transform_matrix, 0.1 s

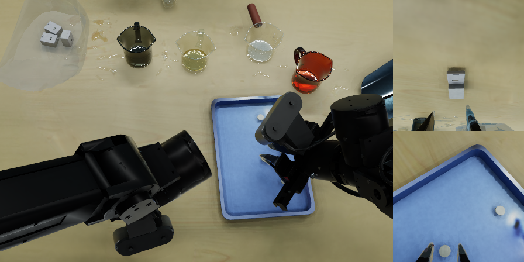R 257 -132 37, 38 57 -73, 82 -57 -1, 20. L 228 93 54, 47 16 -87, -30 96 1, 28. Camera 2 12 711, 40 -4 -92, 0 -100 4
right matrix: 0.415 0.825 0.384 0.257 0.598 -0.566 0.568 -0.132 0.685 -0.006 -0.728 0.037; gripper: 0.020
left matrix: -0.832 -0.296 0.470 0.228 -0.251 0.955 0.157 0.093 -0.495 0.013 -0.869 0.054; gripper: 0.028

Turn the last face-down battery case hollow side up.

right matrix: 0.416 0.825 0.383 0.257 0.599 -0.565 0.567 -0.132 0.685 -0.007 -0.729 0.037
left matrix: -0.831 -0.296 0.471 0.228 -0.251 0.955 0.157 0.095 -0.496 0.012 -0.868 0.046
